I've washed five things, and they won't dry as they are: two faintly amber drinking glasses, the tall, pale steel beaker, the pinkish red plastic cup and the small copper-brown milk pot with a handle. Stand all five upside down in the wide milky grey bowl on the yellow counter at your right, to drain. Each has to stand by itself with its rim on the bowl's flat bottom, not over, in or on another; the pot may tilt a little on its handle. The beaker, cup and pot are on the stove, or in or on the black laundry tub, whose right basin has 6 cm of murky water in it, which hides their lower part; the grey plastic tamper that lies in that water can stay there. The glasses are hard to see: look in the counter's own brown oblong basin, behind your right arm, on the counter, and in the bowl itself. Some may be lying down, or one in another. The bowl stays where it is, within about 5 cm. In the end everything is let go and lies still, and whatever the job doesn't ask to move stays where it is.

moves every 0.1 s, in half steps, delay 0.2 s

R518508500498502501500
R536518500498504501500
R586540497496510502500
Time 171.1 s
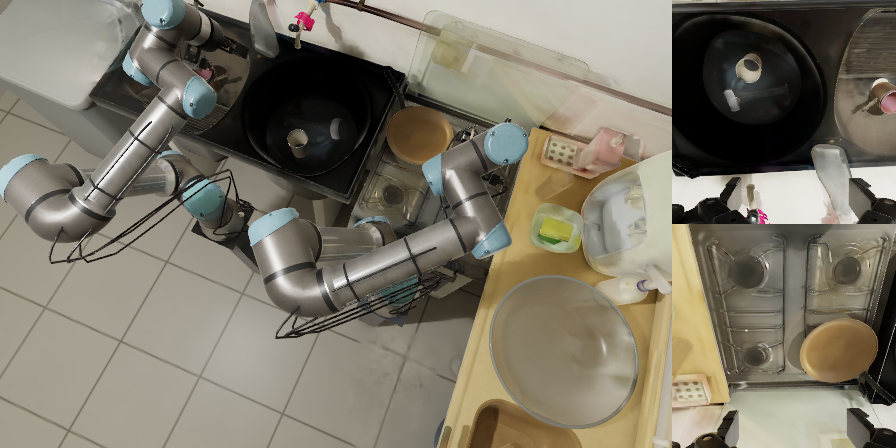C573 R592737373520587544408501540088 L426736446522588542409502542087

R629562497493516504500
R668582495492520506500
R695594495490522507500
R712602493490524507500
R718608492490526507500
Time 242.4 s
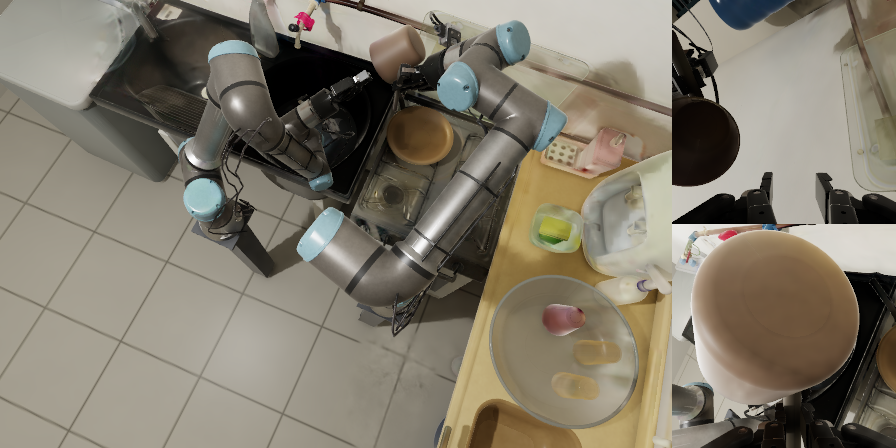C573 R536717401447580526584553510016 L520745433585458533524586546039

R614560350503494476490 L407684556522494628500
R617562346503492476490 L399686544520500627500
R619562345503492476490 L387688524515508627500
R619562345503492476490 L378688511511516627500
R619562345503492476490 L365688490503524626500
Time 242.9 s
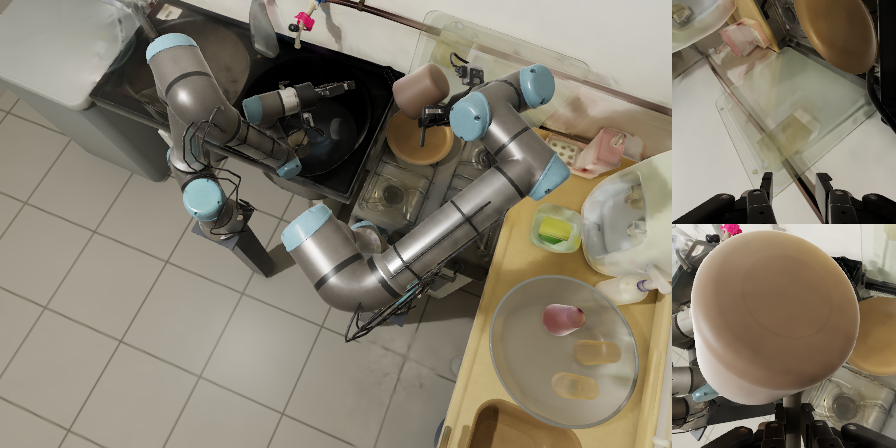C573 R555727377457586526590541514016 L507774444591521537460572557039

R618562344503492476490 L357688474497530627500
R618564344503492476490 L346688457493534627500
R620564343503492476490 L338688446488538627500
R620564343503494476490 L335688440486540626500
R620562343503494476490 L336684437485542624500
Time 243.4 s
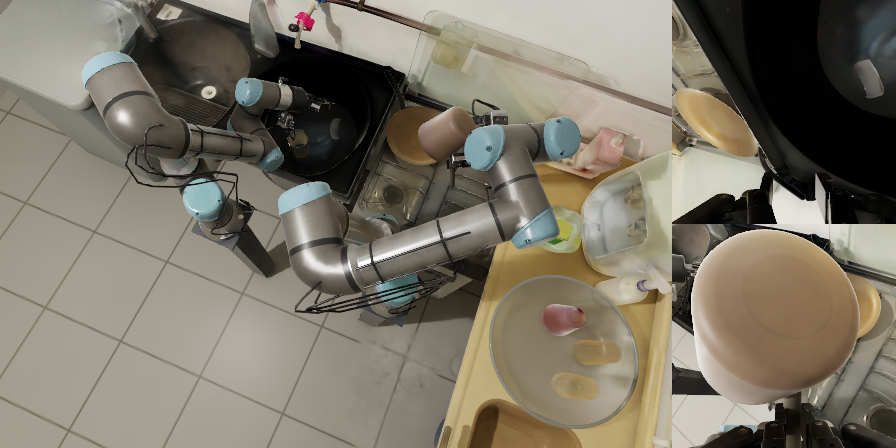C573 R574736354467591527594528519016 L487802441563573526433535565039

R620562343503494476490 L364682448486536606500
R622562342503492476490 L390678460488530587500
R622562342503492476490 L428664478491520558500
R622562342503492476490 L458650492494514537500
R622562342503492476490 L479620499497508520500
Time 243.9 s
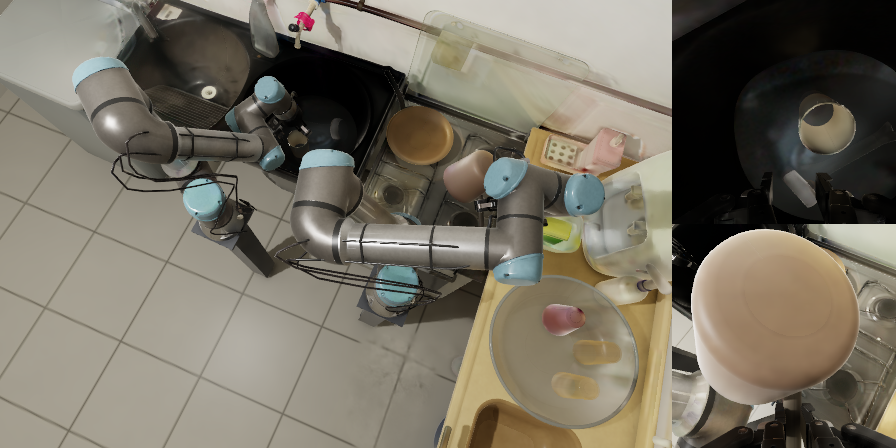C573 R592745331478594528596516523016 L467830434518598513436502577039

R622564342503492476490 L490592503498504510500
R622564342503494476490 L495560503
R622564342503494476490 L496536502
R622562342503494476490 L498520501
R622562342503492476490 L498512501
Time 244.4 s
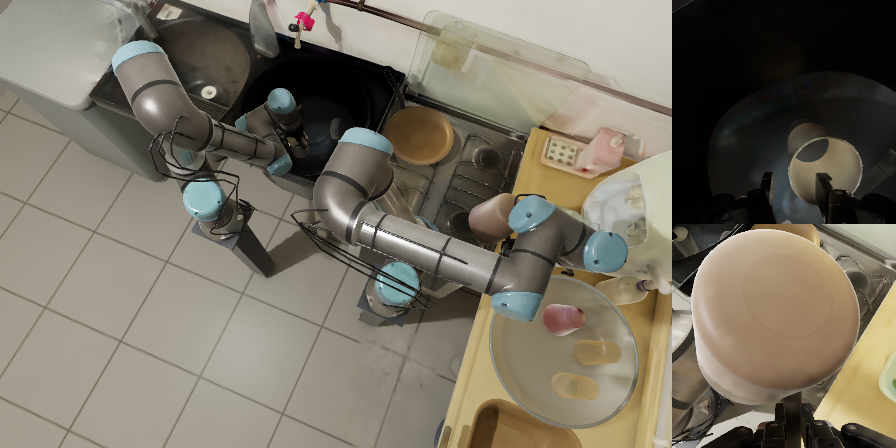C573 R610754308489595529596503527016 L465845434511599511439498579039

R623562341503492476490 L498506501
R623564341503492476490
R623564341505492475490
R622564344505494475490
R622564344505494475490
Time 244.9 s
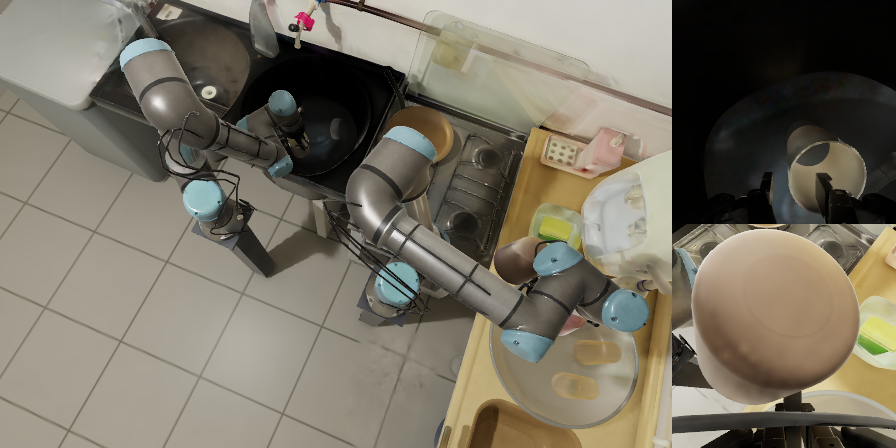C573 R629763284500595530595490530016 L465846434510599511439498579039

R624562343503494474490
R617568351503494476490
R609574362503494479490
R587592389503494483490
R568606414502496486490
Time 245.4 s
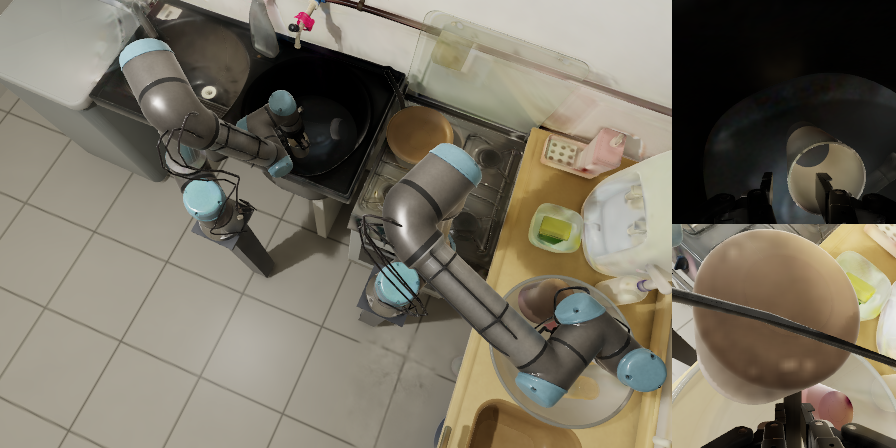C573 R647773261511594533592477533016 L464846434510599511438498579039

R543610444502498490490
R526612467
R514594484
R507574492
R503550496
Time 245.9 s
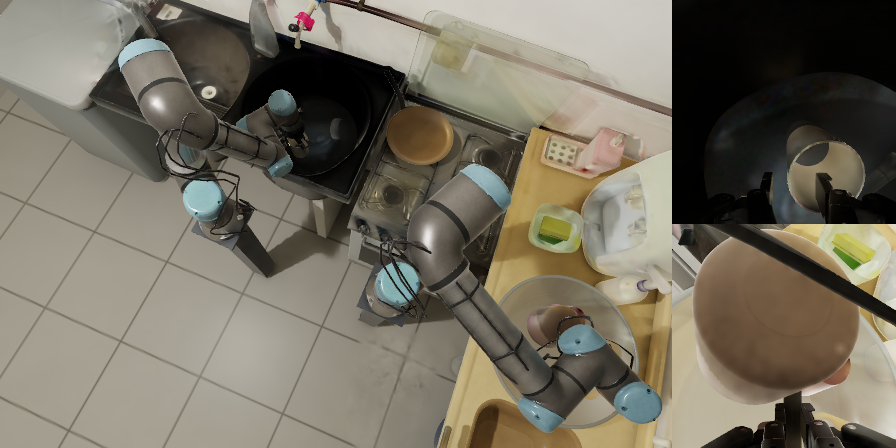C573 R655788251516593534590472534016 L465846434510599511438498579039

R502530499
R500518500
R500510500
R500506500
R500504500
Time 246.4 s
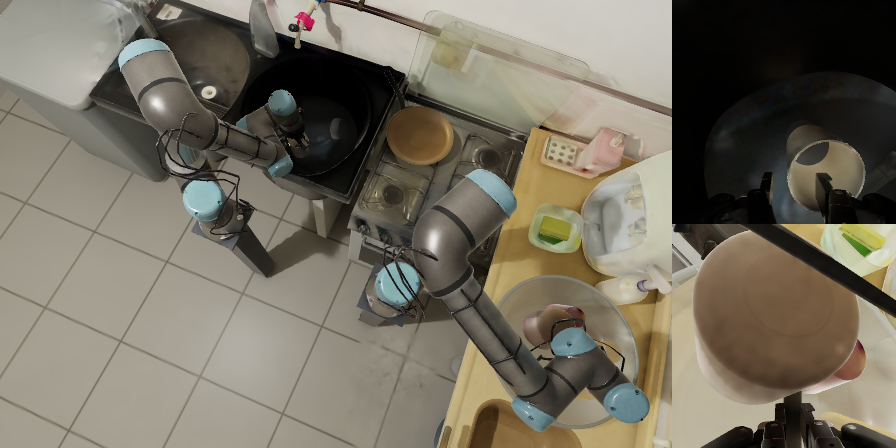C573 R655793251517593534589471534016 L465846434510599511438498579039

hold
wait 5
R500514500 L502506499
R500526500 L505514497
R500552500 L508526498
R500574500 L509536500
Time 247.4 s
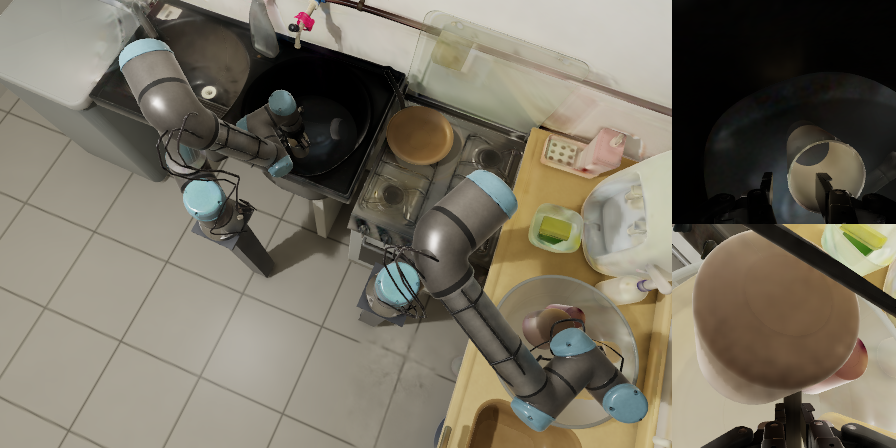C573 R655794251517593534589471534016 L465846434510599511438498579039

R500592500501500497490 L507544501
R500602500 L508550503
R500602500 L506550504
R500598500 L506552504
R500580500 L504544504
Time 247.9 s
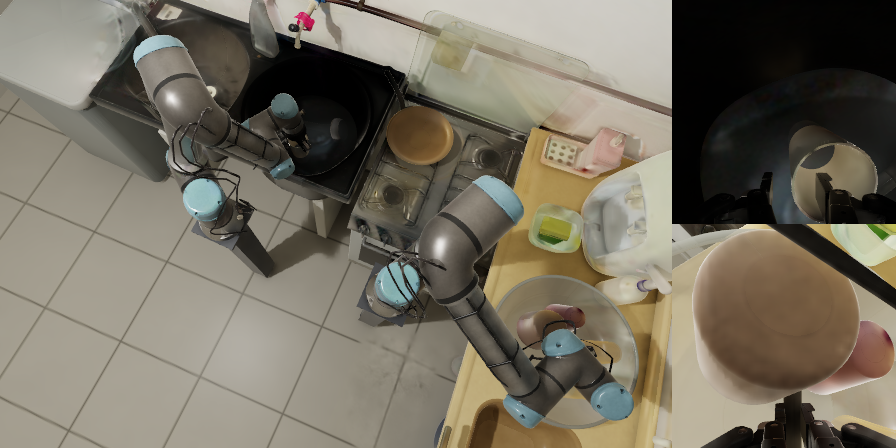C573 R655805251517592534589471534016 L466851434510599511438498579039

R500564500 L504536503
R500546500 L501524502
R500532500 L501514502
R500520500 L501506502
R500512500
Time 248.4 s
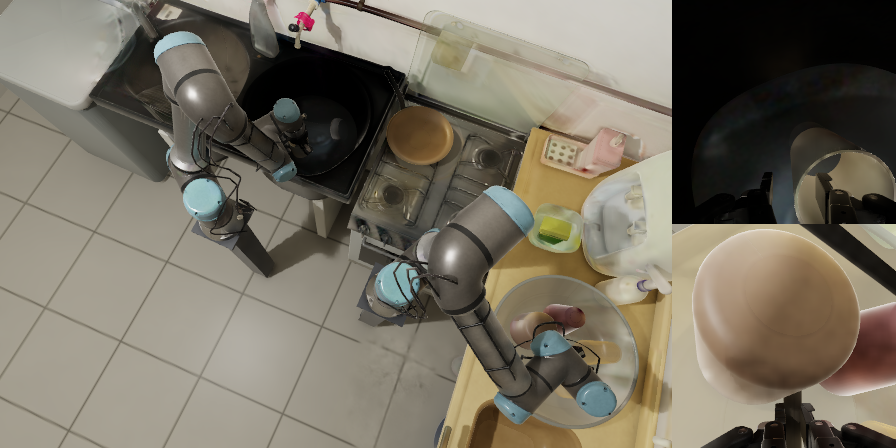C573 R655817251518592534589470534016 L467858434510599511438498579039

R500506500500500500529 L501502502502500499462
R500502500500500500529 L501502502502500499462
R500500500500500500529 L501502502502500499462
R500498500500500500529
R500498500500500500525 L499500498500500500470
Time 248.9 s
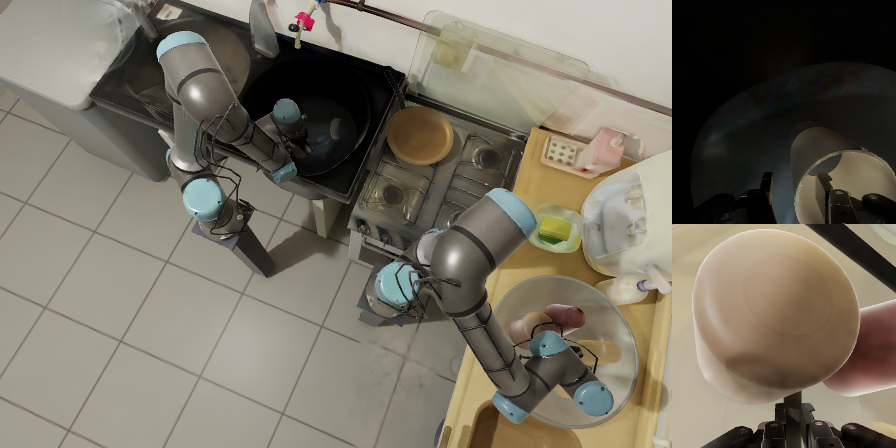C573 R655819251518592534589470534017 L467858435510599511438498579035

R500498500500500500509 L499500498500500500485
L499500498500500500495
L499500498500500500495
R497482495 L499484498500500500495
R494466488 L500468500
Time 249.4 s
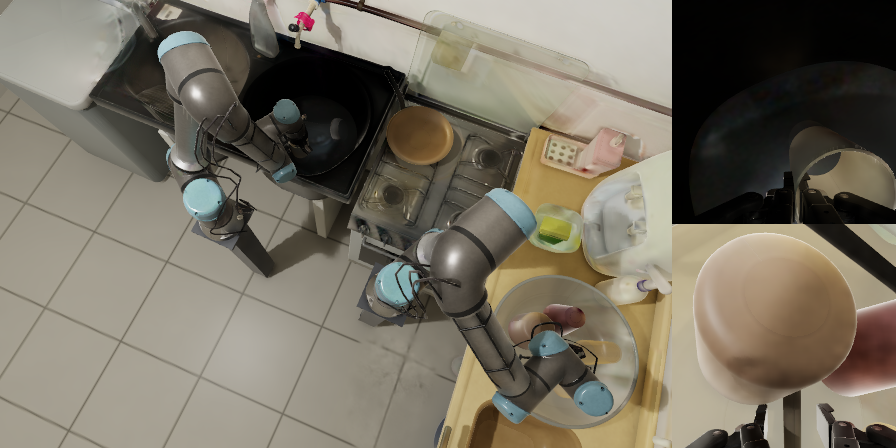C573 R655819251518592534589470534044 L467858435511599512438497579005

R486424473 L505424497498500496495
R478388462 L513382495498498492495
R465362480502494504540 L537342484498496479495
R454348503505488506540 L555314472496494466495
R440348559511478512540 L573298463495492455495
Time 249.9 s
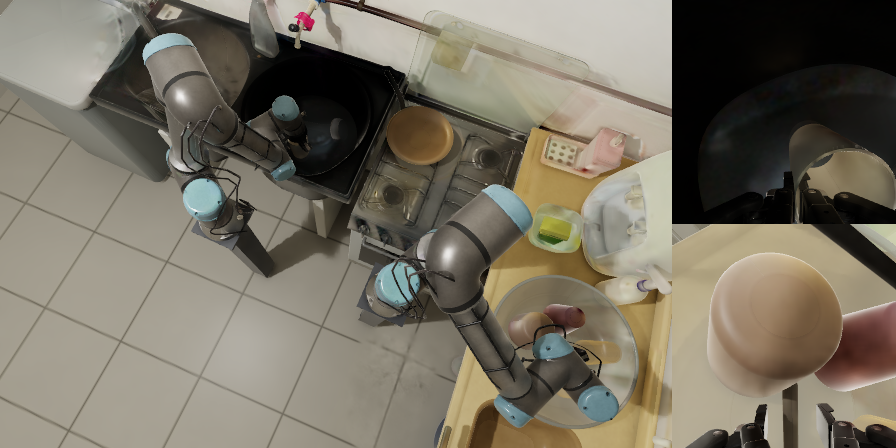C573 R653809248517592535589470534044 L467849434512599511438499579005

R430354610514470518540 L585288455493490447495
R421360650515464521535 L592284451493490443495
R417366677519458524520 L594280450492490441495
R414368692520456526505 L594278448492490439495
R412370697520456526500 L594276448493490438495
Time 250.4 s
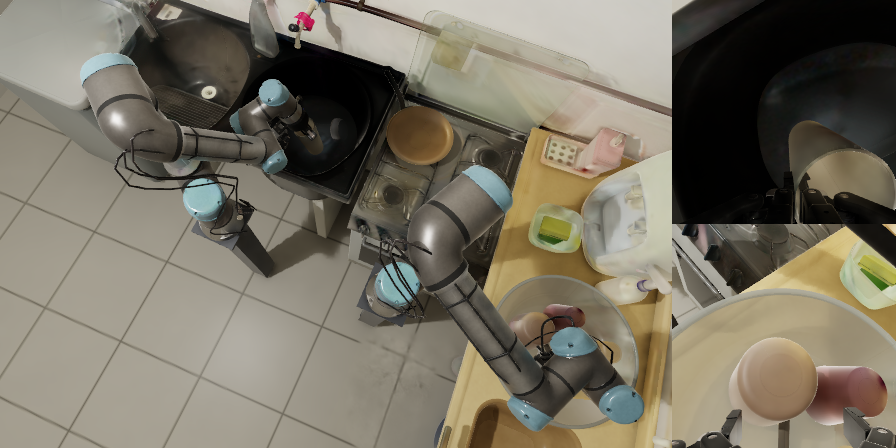C573 R645790258507591541587474542084 L478822429533594510436514576005

R411370700520454526500 L596278447493490438495
R410370703520454526500 L596278447493490438495
R410370703521454528500 L600284445491492437495
R409370701521454528500 L603290443487494435495
R409372701521454528500 L610302438483498432495
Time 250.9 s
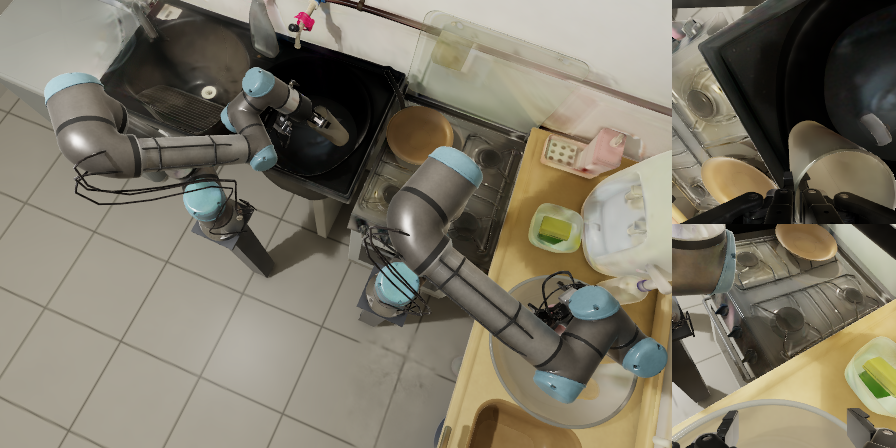C573 R633770287484585550578480559088 L492790421559580509440537571005

R409372701521454528500 L615312435482502429495
R407370702521456528500 L623326429478506426495
R409370701519456529500 L628338426476508422495
R409372701519456529500 L636354420473514420495
R409372701519454529500 L641366415469518417495
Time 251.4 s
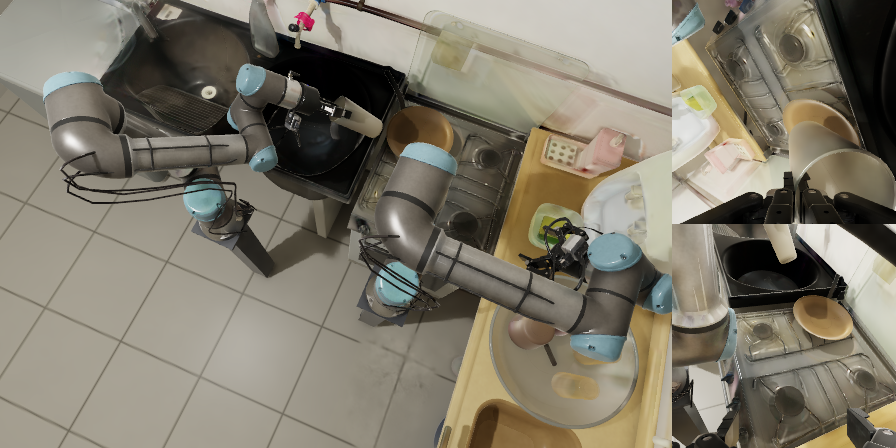C573 R618749321458574552563483576088 L511759411586551503459563566005

R410374698521454528500 L647382410467522413495
R411374696520456526500 L651394408464526411495
R421386675519460524500 L655412403462532407495
R428398658515464521500 L656426401461536405495
R444422620513472516500 L643444407464536411495
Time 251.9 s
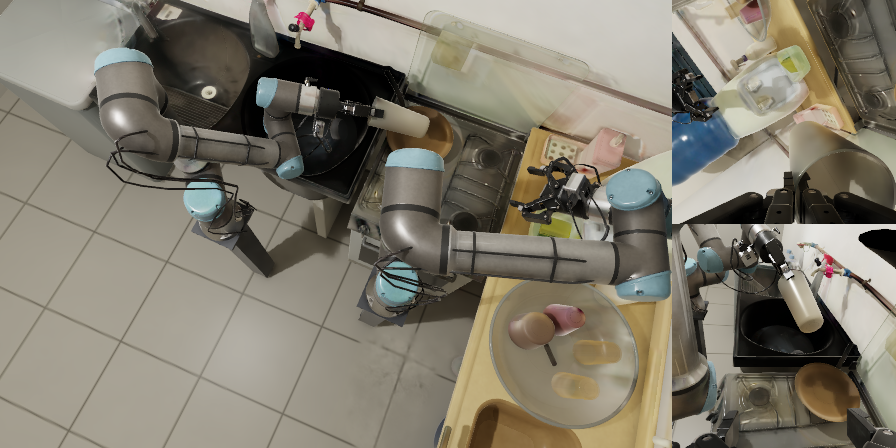C573 R605730351437562547547482587088 L534740398599509489499583555005

R457442591509480513500 L631462413466534419495
R474464558506486508500 L600478431475528437495
R484480535503492505500 L577488448480522452495
R492490520 L548494467486514469495
R496496511 L529496481493508481495
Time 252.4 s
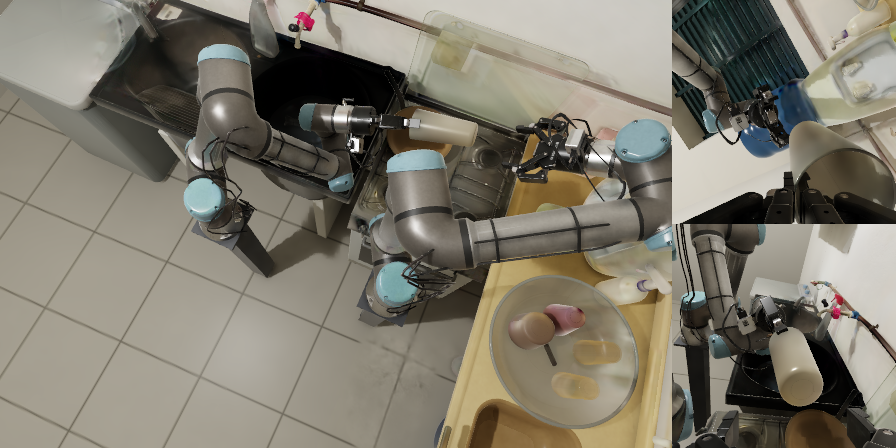C573 R598720366427554542537480591088 L554733386590465475542583537005

R498498505 L515498490495504491495
L507498496
L504498498
hold
hold
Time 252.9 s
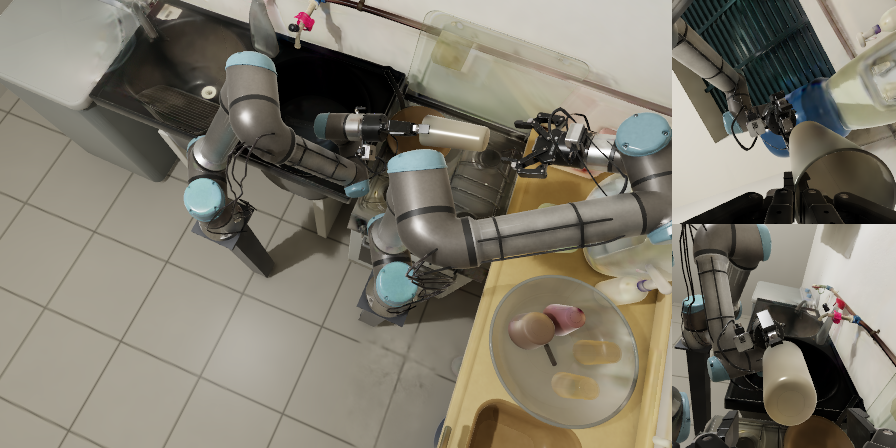C573 R597719367426554541537480591088 L558732383587458473549581532005

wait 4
R492508506
R484516513500498500500
R463532525498496501500
R444544535498494501500
R432550539
R428552539
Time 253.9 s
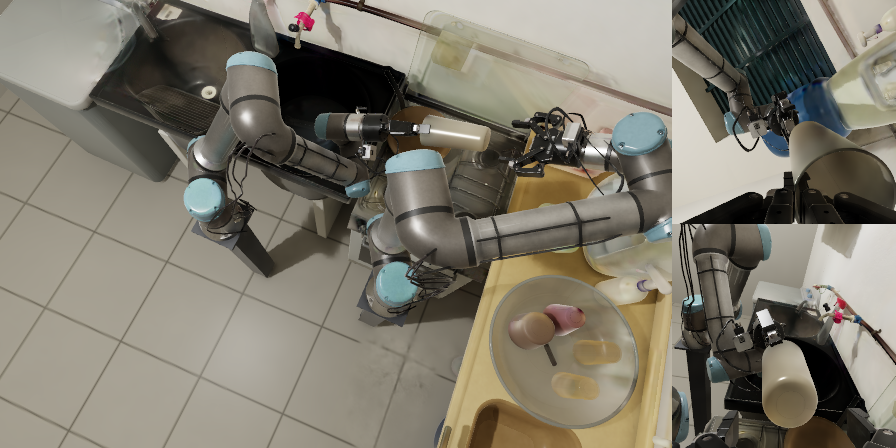C573 R595722369426554540536481591088 L558732383587458473549581532005

R436544533
R446536527
R463526519
R473518514
R482512509500500500460
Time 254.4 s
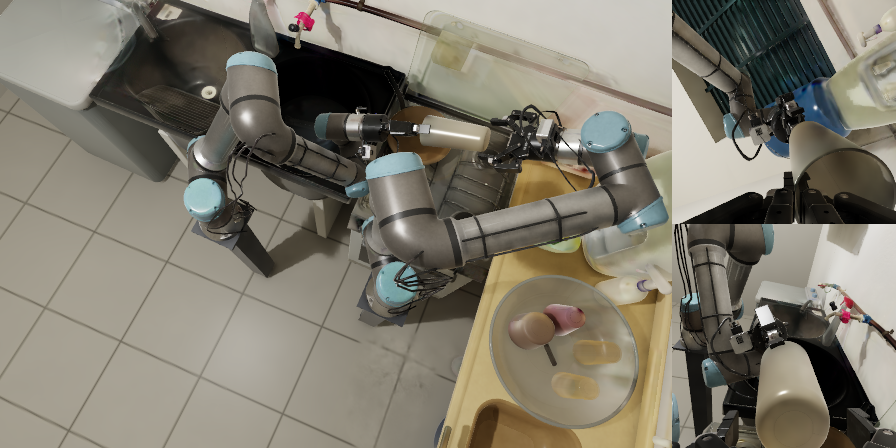C573 R586728374425554539534481592088 L558732383587458473549581532005

R489506505500500500460
R493504504500500500460
R495502503
R496502500500500500460
R496500500500500500460
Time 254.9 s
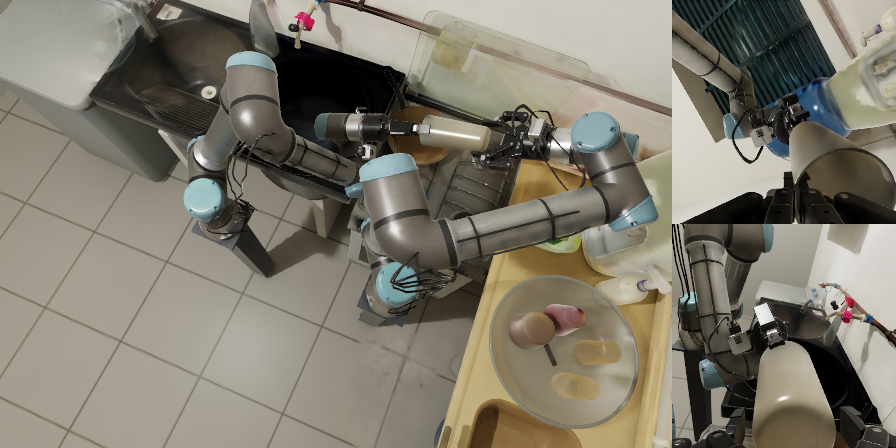C573 R584730375425554539534481592063 L558732383587458473549581532005

R497500499500500500460
R497500499500500500460
hold
hold
L500500500500500500533
L500500500500500500533
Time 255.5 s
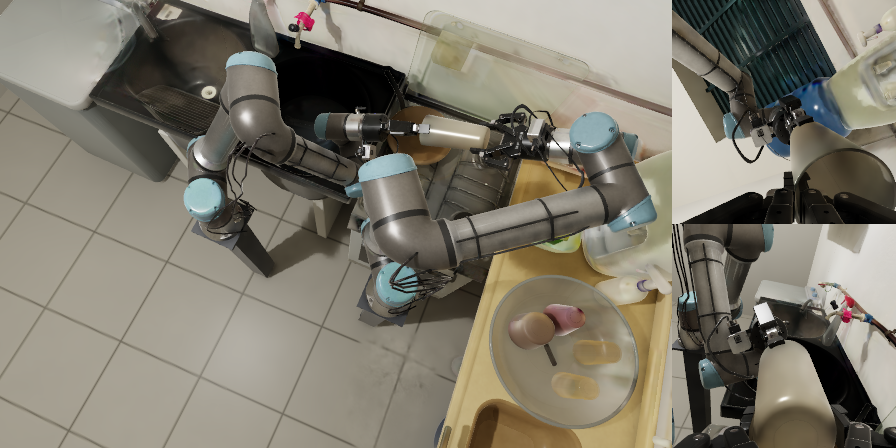C573 R584730375425554539535481592063 L558732383587458473549581532005

L500500500500500500533
L500500500500500500533
R506502481498498496490 L487508505500500500527
R515504463496498493490 L472514507500500500511
R535510415493496481490 L436532519
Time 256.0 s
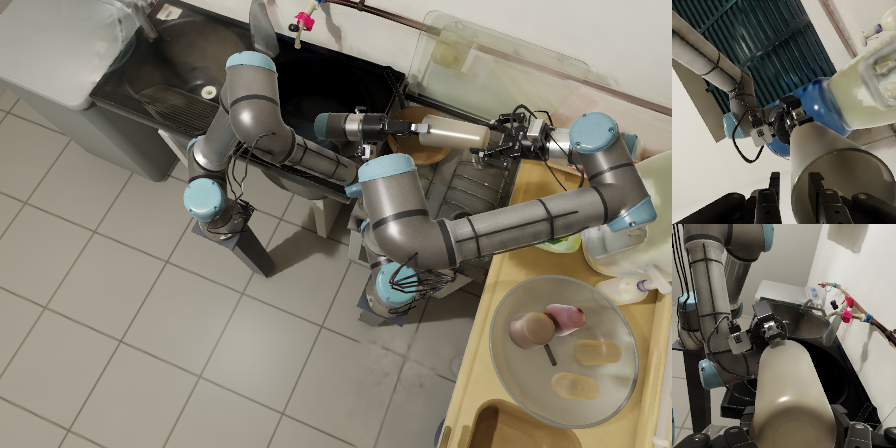C573 R584730375425554539534481592063 L558732383587457473550581532033

R554516372492494471490 L405548530502500504500
R571522331489492461490 L389558534508500525500
R583526305486490455490 L384562536515500546500
R590528288484490452490 L399556531518500562500
R592530279484490450490 L414552526521500572500
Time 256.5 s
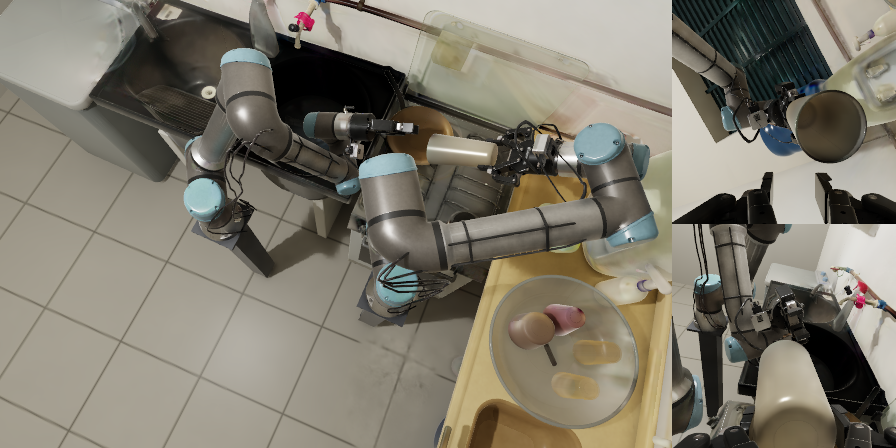C573 R589732361430563535530481593063 L548737386588461473547582533038

R594528275484490450490 L435542517518500562500
R593528273483490448490 L450532512516502553500
R594528270483488448490 L466522508511502535500
R594528270483488448490 L479514504506502521500
R594528270481488449490 L489510501504500512500
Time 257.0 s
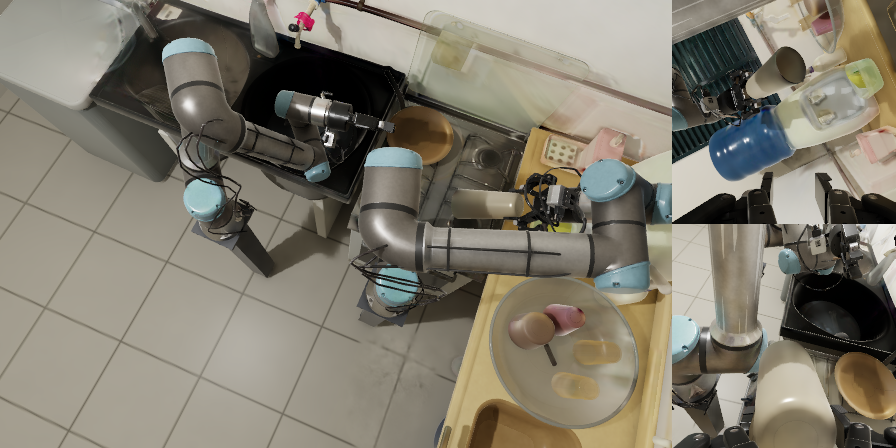C573 R605737326450583525519482597063 L536744390595495471518589542038

R594528270482490451490 L494506501
R593528271482490451490 L498504501
R592526270484490450490
R592526270484490450490
R593526269483488448490
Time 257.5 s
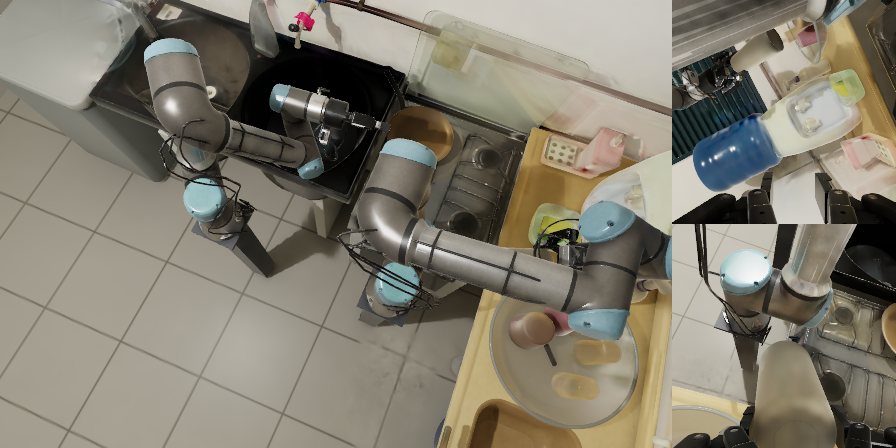C573 R619741292472595515509487599063 L534745390596500470514589544038

R591528272481490449490
R590530275482490451490
R584544294484490454490
R577558311486490460490
R563582345487492466490
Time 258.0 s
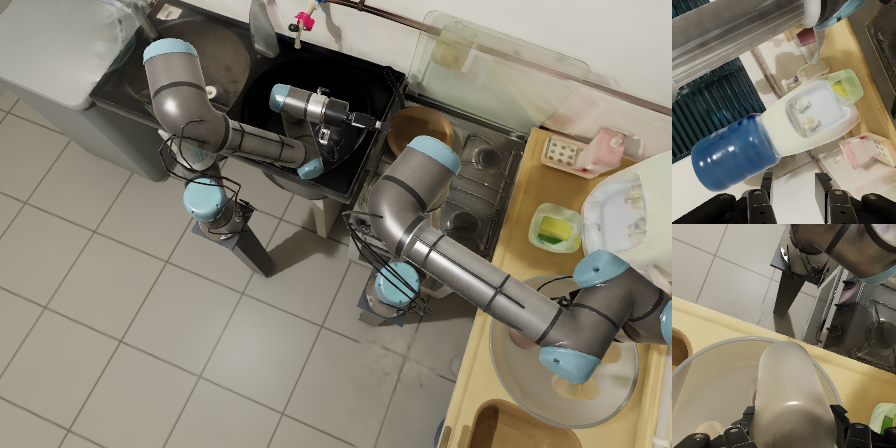C573 R633745258498600506501494600063 L534745391596500471513589544038

R550604374491494473490
R533630411493496481490
R522650442495498487490
R513648464498498492490
R506642481
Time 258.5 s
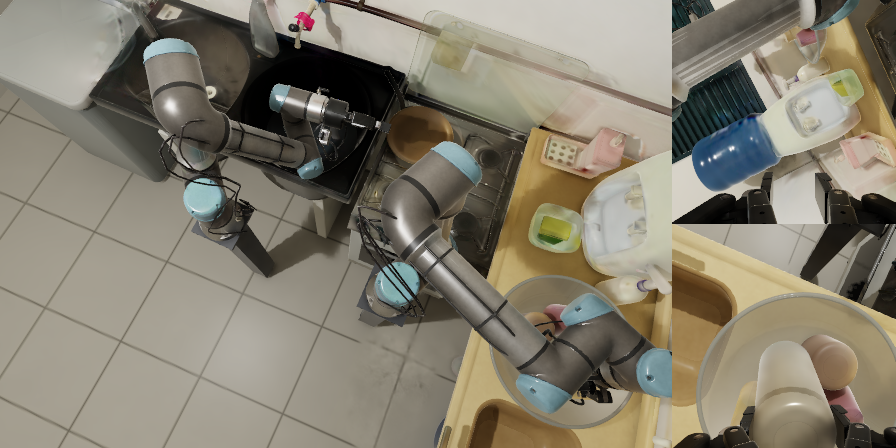C573 R641758240512599501497499600063 L534745391596500471513589544038

R504614489
R502588495
R501558497
R501534497
R499518498
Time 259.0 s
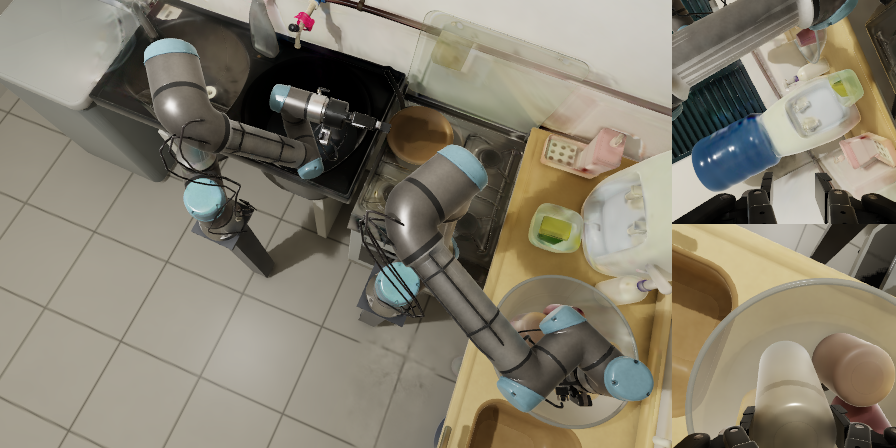C573 R642777236515599501497500600063 L534745391596500471513589544038

R499510498
R501506497
hold
hold
hold
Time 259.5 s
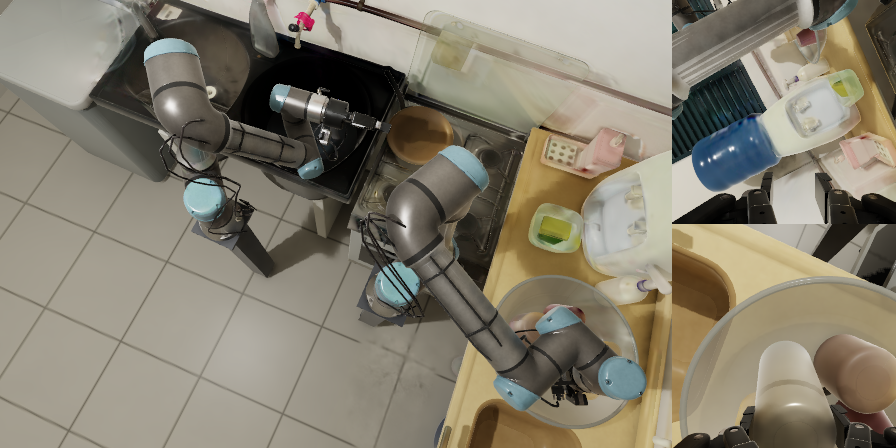C573 R642780236515599501497500600063 L534745391596500471513589544038

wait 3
R498510501
R498522501
R498546501501500497490
R499564503
R499566503
R499562503
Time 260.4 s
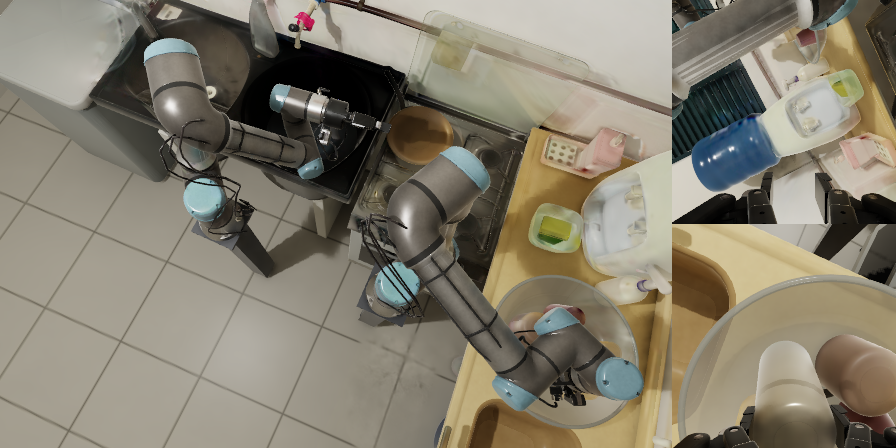C573 R642783236515599501497500600063 L534745391596500471513589544038

R498548501
R498536501
R498524501
R498514501
R500508500500500500525
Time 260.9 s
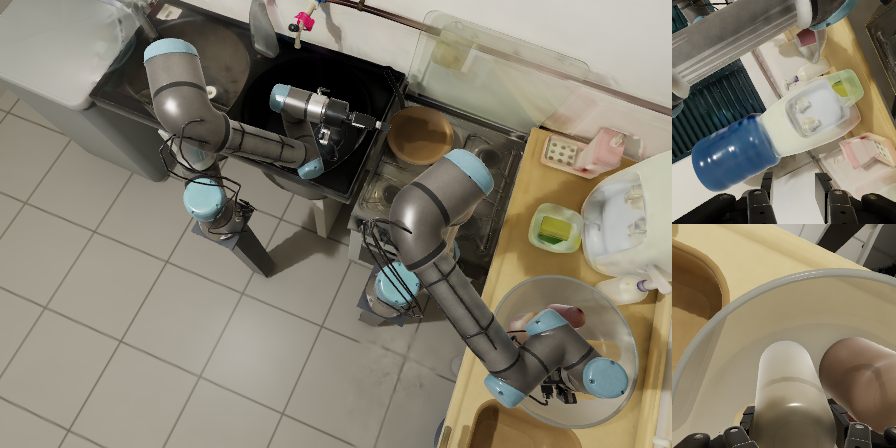C573 R642791236516599501497499600063 L534745391596500471513589544038

R500504500500500500525
R500500500500500500525
R500500500500500500525
R500498500500500500525
R498498501500500500510
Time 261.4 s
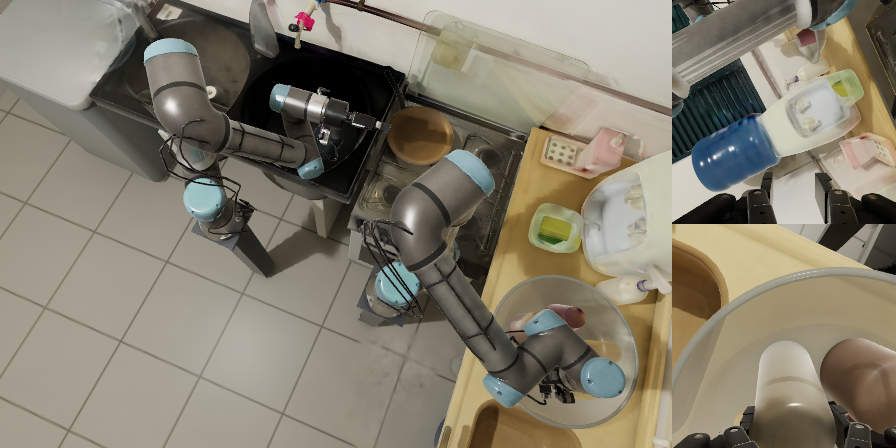C573 R642792236516599501497499600078 L534745391596500471513589544038

R498498501
R499498503
R496482502
R494468501
R488424499
R483382497
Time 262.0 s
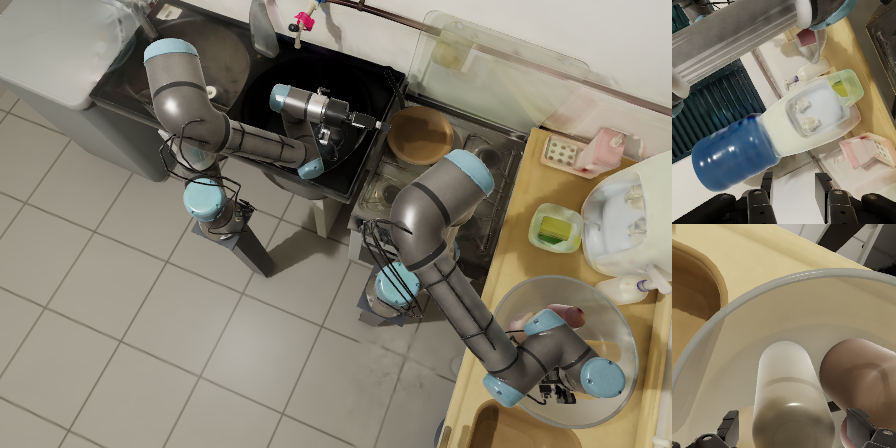C573 R642792237516599501497499600088 L534745391596500471513589544038

R483342497
R486314498
R490316498
R494324501
R496360500
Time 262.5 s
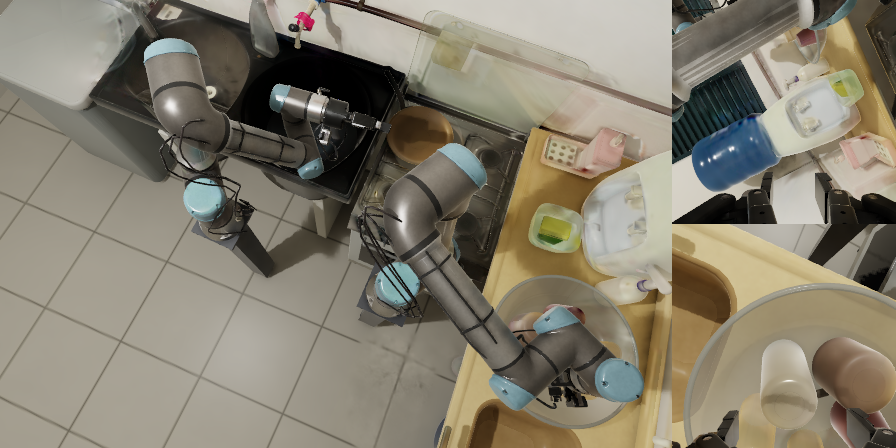C573 R640774236516599501497499600088 L534745391596500471513589544038

R498392501
R498430501
R500458500
R500476500
R502488499
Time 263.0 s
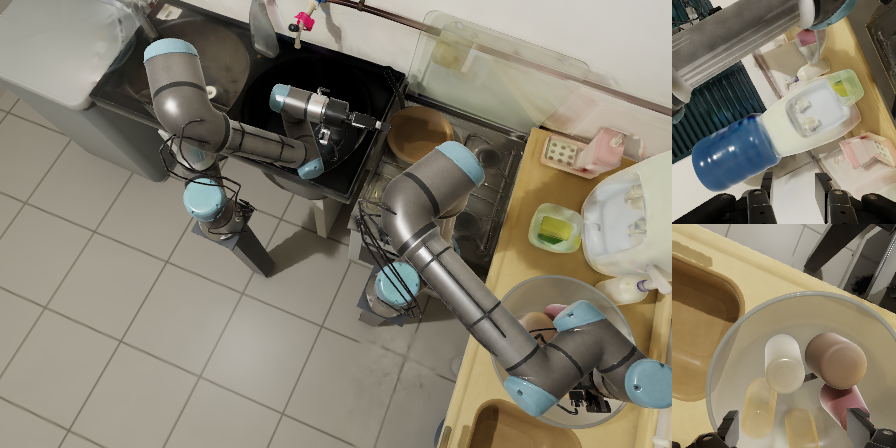C573 R639754236516599501497499600088 L534745391596500471513589544038

R502492499
R502496499
hold
hold
hold
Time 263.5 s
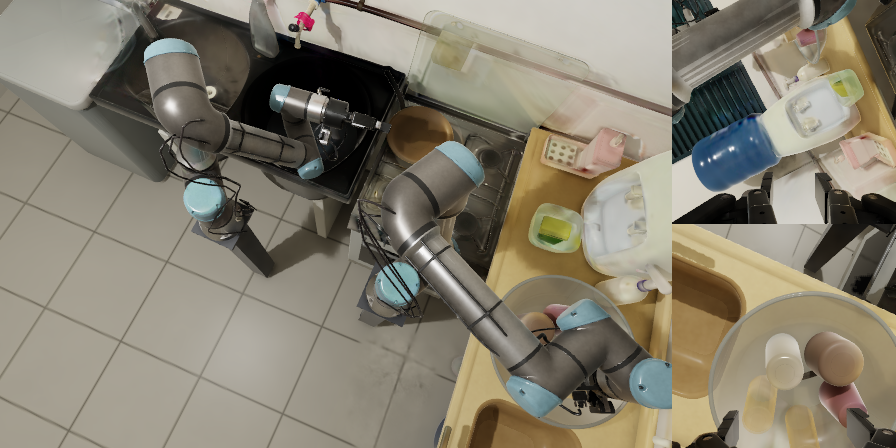C573 R639752236516599501497499600088 L534745391596500471513589544038

hold
hold
hold
hold
hold
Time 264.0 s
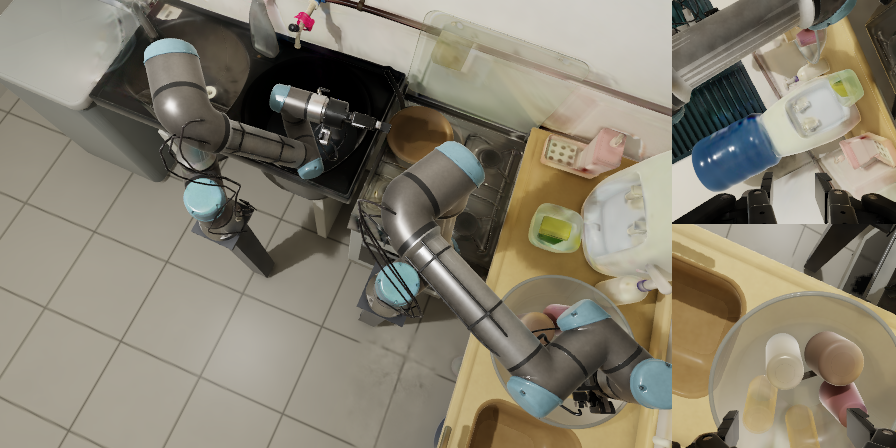C573 R639752236516599501497499600088 L534745391596500471513589544038

hold
hold
hold
hold
hold
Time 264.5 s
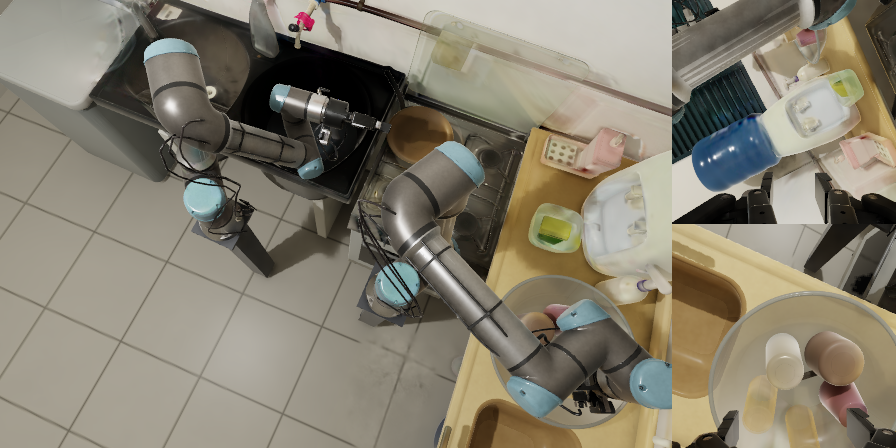C573 R639753236516599501497499600088 L534745391596500471513589544038

hold
hold
hold
hold
hold
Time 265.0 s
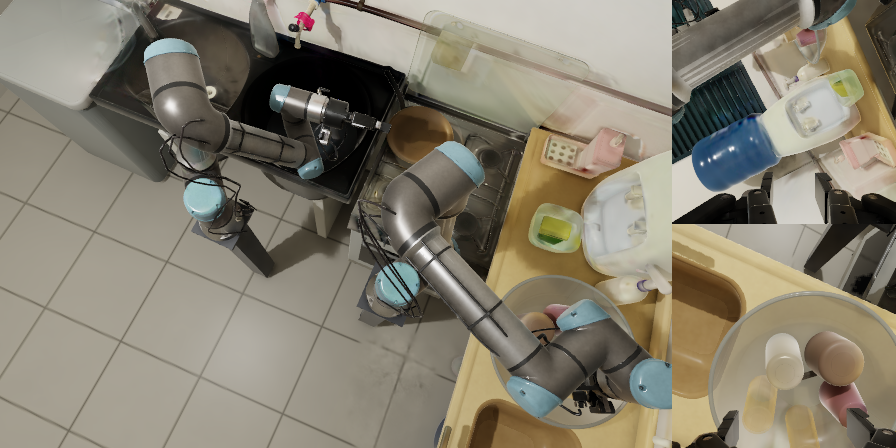C573 R639753236516599501497499600088 L534745391596500471513589544038

done
